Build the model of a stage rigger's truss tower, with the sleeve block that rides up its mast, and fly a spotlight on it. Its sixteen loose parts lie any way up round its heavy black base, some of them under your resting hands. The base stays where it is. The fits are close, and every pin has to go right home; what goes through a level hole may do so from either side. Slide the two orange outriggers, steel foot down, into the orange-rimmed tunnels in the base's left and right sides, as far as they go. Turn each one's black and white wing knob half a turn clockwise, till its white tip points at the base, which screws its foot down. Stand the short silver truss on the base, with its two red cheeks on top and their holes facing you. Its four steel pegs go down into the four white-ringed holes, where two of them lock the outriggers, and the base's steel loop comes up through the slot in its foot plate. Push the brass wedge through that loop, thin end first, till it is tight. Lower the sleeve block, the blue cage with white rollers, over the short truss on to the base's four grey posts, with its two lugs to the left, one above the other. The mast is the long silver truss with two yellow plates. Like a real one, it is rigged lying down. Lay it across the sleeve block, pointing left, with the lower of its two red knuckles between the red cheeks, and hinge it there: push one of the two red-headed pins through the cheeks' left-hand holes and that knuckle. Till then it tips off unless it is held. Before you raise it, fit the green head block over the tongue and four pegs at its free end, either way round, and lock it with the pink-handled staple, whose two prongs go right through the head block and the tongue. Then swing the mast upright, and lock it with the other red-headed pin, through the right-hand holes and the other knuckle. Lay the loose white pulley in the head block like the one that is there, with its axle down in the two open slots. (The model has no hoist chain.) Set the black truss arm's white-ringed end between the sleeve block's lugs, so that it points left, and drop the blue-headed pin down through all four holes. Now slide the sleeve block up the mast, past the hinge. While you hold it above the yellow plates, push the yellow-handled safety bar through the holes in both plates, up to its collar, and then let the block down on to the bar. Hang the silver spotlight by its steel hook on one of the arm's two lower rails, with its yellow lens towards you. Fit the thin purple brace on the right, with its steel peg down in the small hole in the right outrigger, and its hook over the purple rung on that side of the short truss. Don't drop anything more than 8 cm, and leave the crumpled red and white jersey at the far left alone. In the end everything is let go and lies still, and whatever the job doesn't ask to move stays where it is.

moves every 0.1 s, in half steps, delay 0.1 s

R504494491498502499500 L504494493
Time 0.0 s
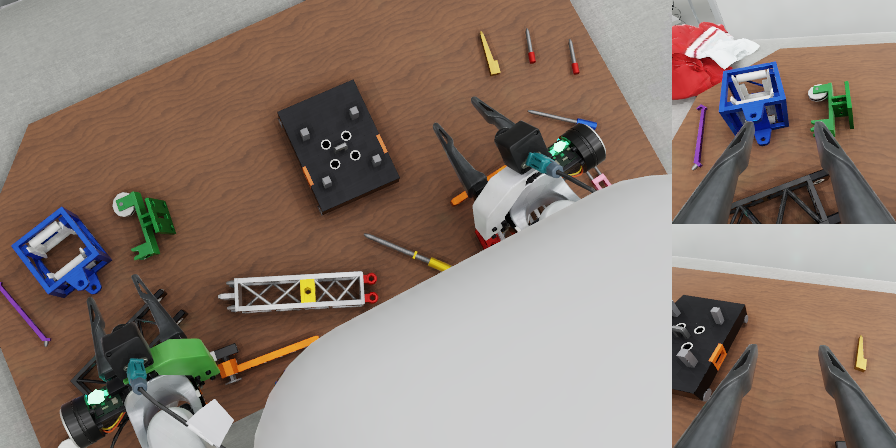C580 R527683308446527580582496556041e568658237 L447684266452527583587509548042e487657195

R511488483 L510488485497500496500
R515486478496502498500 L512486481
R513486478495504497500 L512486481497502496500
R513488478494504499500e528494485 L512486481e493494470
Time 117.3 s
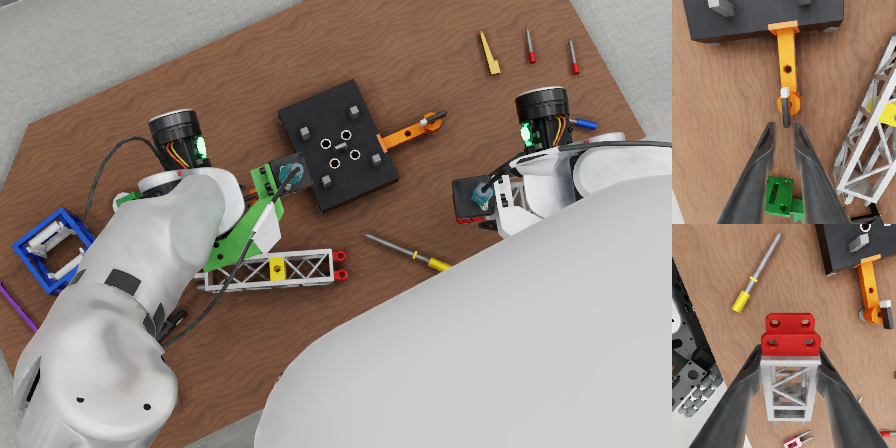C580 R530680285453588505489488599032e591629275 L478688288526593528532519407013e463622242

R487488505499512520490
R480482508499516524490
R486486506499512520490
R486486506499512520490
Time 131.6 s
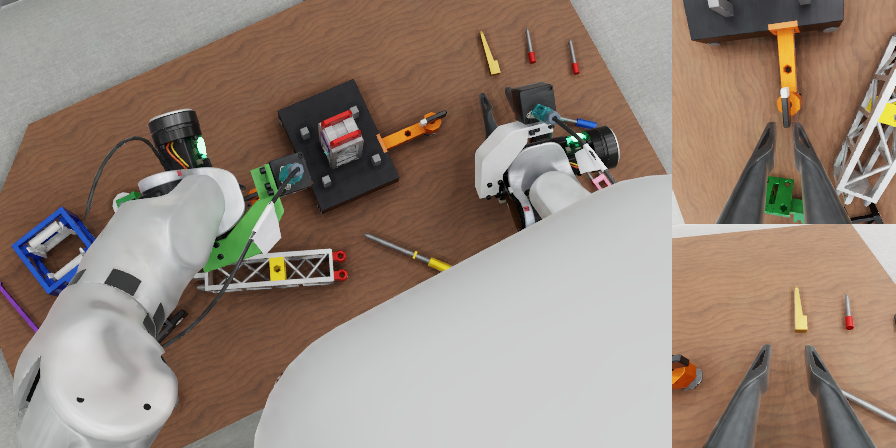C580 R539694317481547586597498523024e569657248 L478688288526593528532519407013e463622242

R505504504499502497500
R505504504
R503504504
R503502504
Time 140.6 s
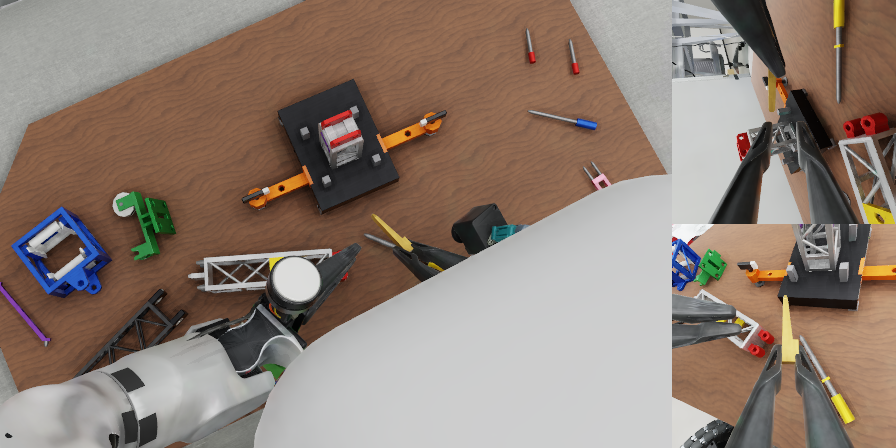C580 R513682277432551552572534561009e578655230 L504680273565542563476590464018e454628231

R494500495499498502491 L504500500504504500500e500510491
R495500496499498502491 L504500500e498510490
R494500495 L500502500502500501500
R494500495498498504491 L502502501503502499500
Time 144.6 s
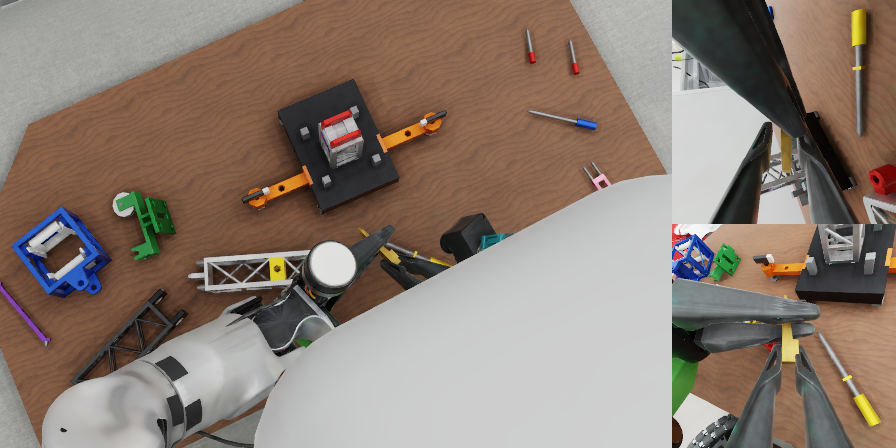C580 R511683274428551548569538562009e577655230 L511683278569536563477593472018e461635232

L499500502498500499482
L500500500498500499482
L500500500500500500494
L500500500500500500495
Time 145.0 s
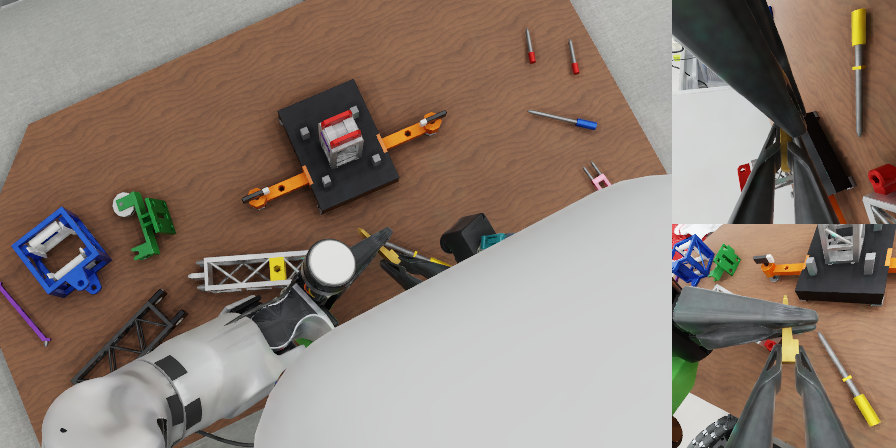C580 R511683274428551548569538562009e577655230 L511683278569537563477593471005e461635232

L500500500500500500495
L500500500500500500495
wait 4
R501500498500500500514
R501500498500500500506
hold
hold
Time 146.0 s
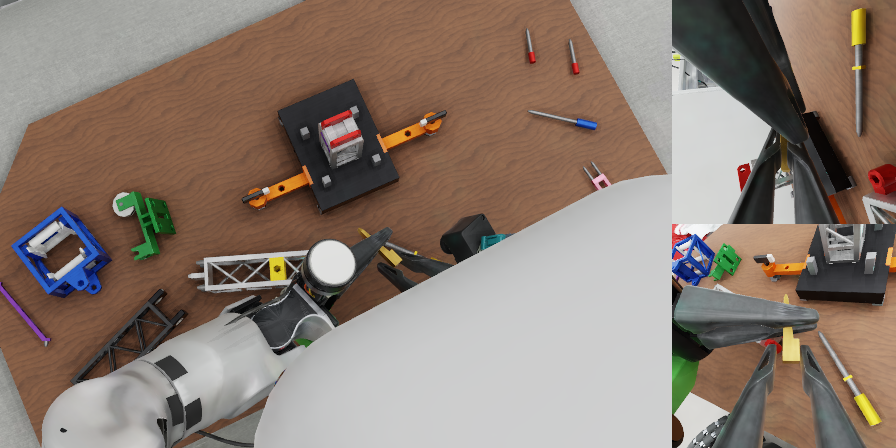C580 R511683274428551548568538562017e577655229 L511683278569537563477593471005e461635232

hold
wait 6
R509494495
R516488490
R512494493
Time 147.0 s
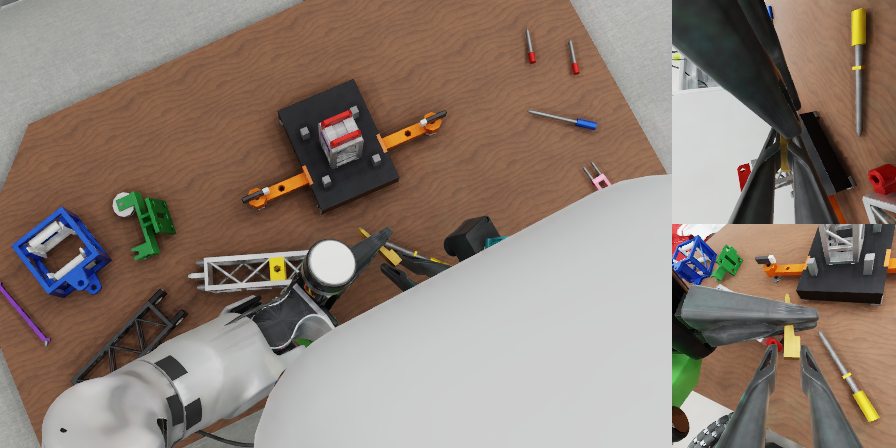C580 R512682273428550548568538563015e578654229 L511683278569537563477593471005e461635232

R513494491
R519488489
R522488486
R522488486
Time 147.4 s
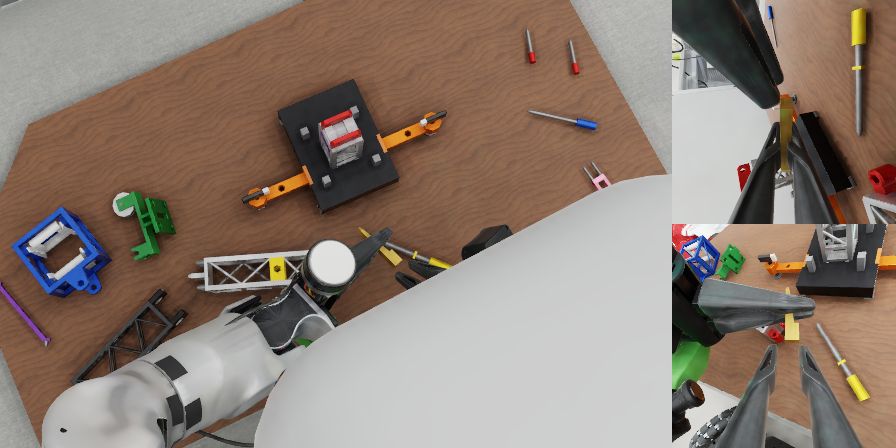C580 R515679271428550548568538563015e582653227 L511683278569537563477593471005e461635232

R522488486
R519490489
R509494491485494508500 L494492495504500495495
R499494493474488516500 L487482489508500493495
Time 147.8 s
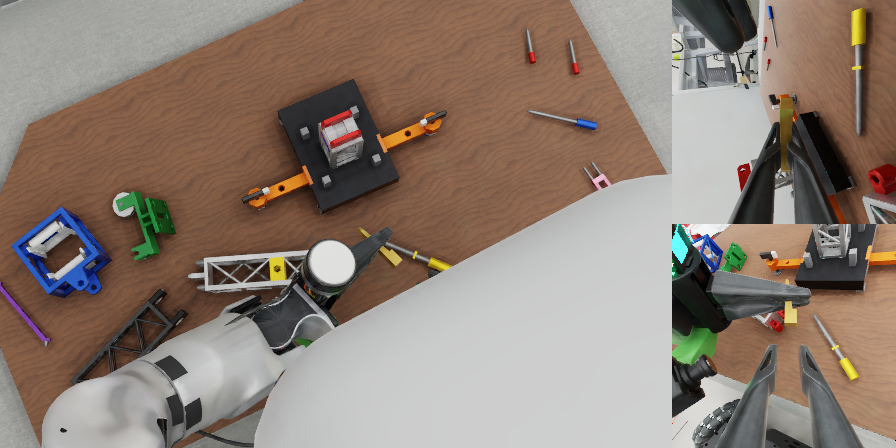C580 R518677268427550546567540562015e586650225 L511683278569536563477593472005e460635232

R495492496471486517500 L482480487508498493495
R494490495471486517500 L484480488510498494495
R491490496471488517500 L484480488510498494495
R490492497471488517500 L482480487509498491495e479504470
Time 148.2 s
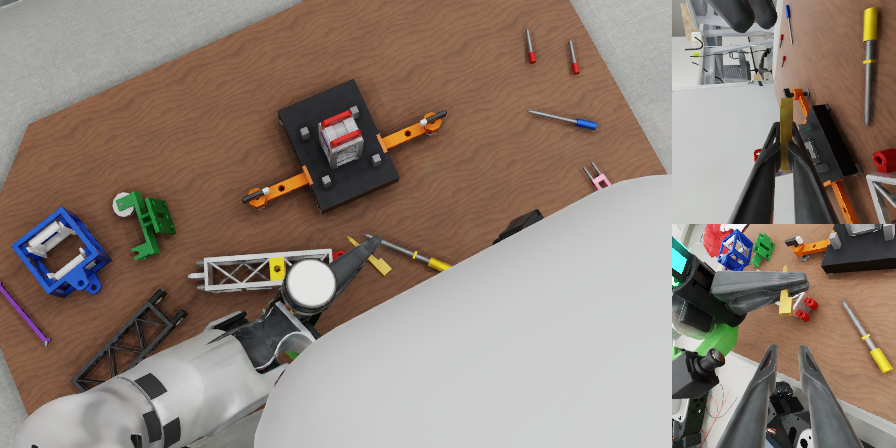C580 R517675266417548528554562557015e587650228 L508679275570528566483596478005e457634229

R489492499473486518500 L480482486509500491495e479508465
R489492499474486516500 L479490483508498493495
R493496501485492508500 L487494489504498495495
R491496500487494509500 L489494490504498495495
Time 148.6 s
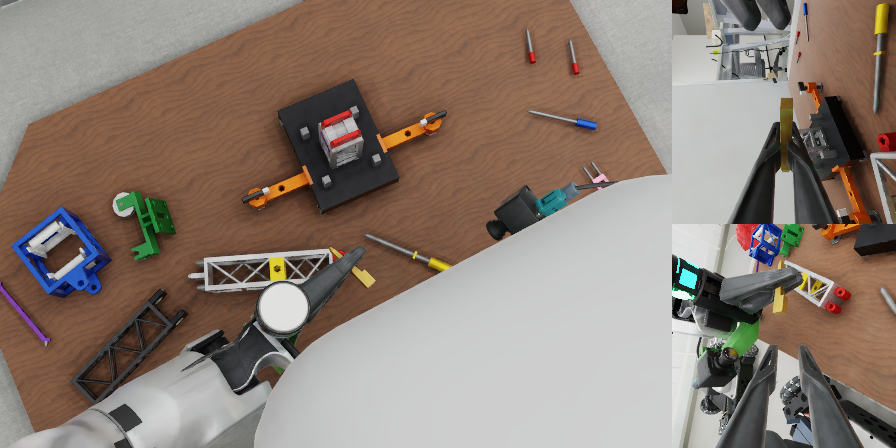C580 R515673266410541511541577548015e586651231 L505676272571520568488598484005e453635224

R488496497480490513500 L488490488505500494495
R489496499481492511500 L487492489504500495495
R490496502484492510500 L489494490504500495495e493512470
R491494500483492512500 L490494488504500495495e494514466
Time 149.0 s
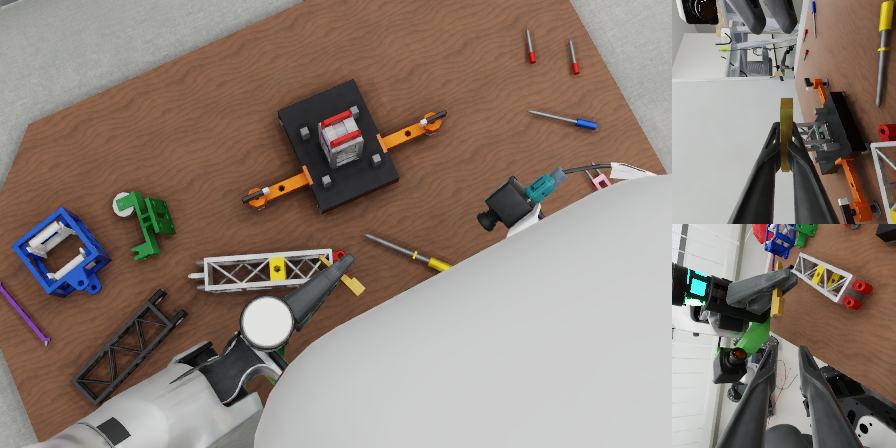C580 R513673265406535501533586540015e585653234 L502674270572515568491599488005e451635221

R491494500484494510500 L487496489504496495495
R491496500488494507500 L490494493504498495495
R489496499487492509500 L492494494504500495495
R487496498484492510500 L495494496504500495495
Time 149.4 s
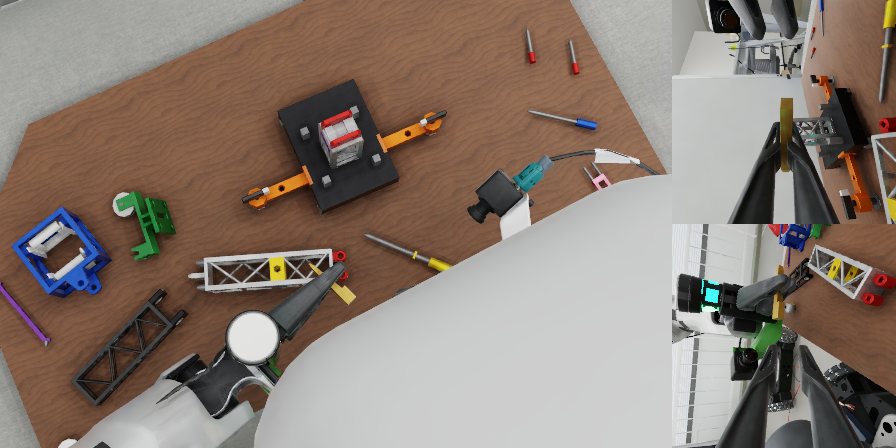C580 R512672265404528493525592531015e583654236 L500673269571510570494599491005e451637217

R489496499484494510500 L495494496504500495495e502512479
R491496500487494509500 L495496497504498497495e503514477
R492496498489494508500 L493500496504498497495
R492496498489494508500 L496498498
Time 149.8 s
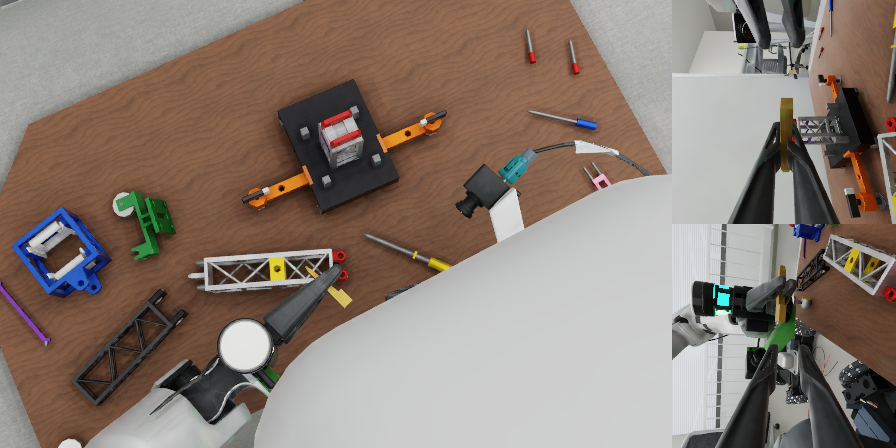C580 R510671265403521486518596522015e581655238 L500672268571506570497600495005e451638214

R492498498489494508500 L496498498504500497495
R492498498490496506500 L496496498e503510484
R492496498491496505500 L496498498503498499495e505512480
R492496498490494506500 L497500496502498496495
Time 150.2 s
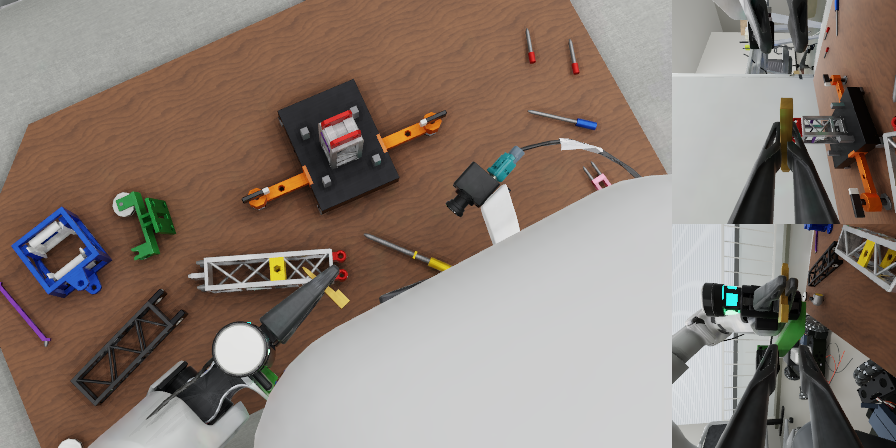C580 R509671264403515481512598515015e579655239 L499671268571503570499600497005e451639212

R494498499490496506500 L497498496
R494498499492496507500 L496496498504500497495
R492496498492494507500 L496496498
R492496498491496505500 L496498498503500499495e506512483
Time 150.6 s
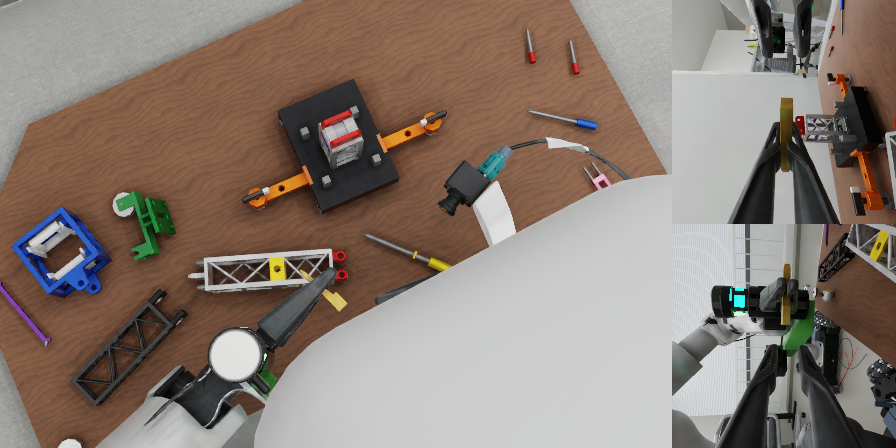C580 R507671264403510477508599509015e578656240 L499670267571500570501600499005e451640210

R494496499491496505500 L496498498504498497495e508514479
R494498499490494506500 L495500497
R494498499492496507500 L496498498501500498495
R496498500
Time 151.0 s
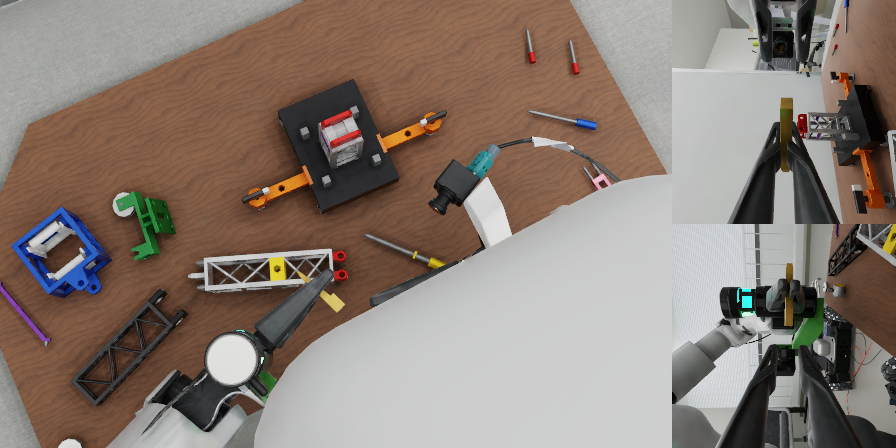C580 R506670264404504474504600503015e576656242 L498670267570498571502600501005e452642208

hold
hold
hold
R493498496497498501500
R488500497495498502500
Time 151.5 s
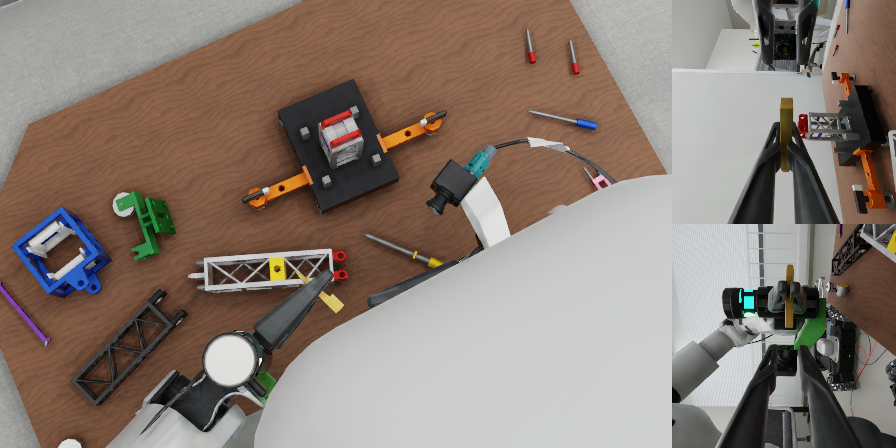C580 R506670264404503473503600502015e575656242 L498670267571498571503600501005e452642208

R487500498
R487500498495500502500
R490500497
R490500497
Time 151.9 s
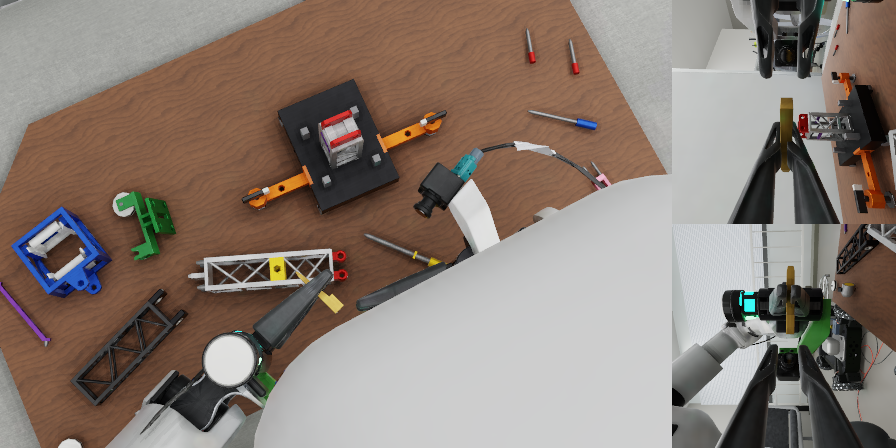C580 R503670263404501472501600498015e573657242 L498670267571498571503600501005e452642208

R492500498
R492500498
R492502498
R494502499
